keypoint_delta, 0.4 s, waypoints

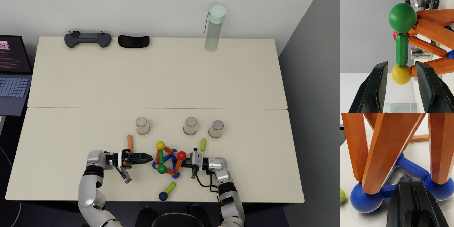R 12 987 247, -98 16 10, 9 -2 100, 0. L -84 894 239, 100 0 6, 0 100 0, 31. Camera 1020, -1 91 42, 100 1 0

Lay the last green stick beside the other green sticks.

R502504498499501500500502500 L534500503500507500500498500
